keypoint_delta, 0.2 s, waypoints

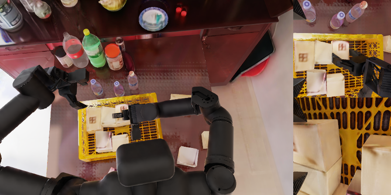R -158 1238 384, -40 87 28, -91 -34 -24, 92. L -294 982 391, 34 94 3, 9 0 -100, 103. Camera 1313, -2 93 37, 100 2 0

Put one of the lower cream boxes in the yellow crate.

R479498497494499498503499500 L500500500499500505500500496
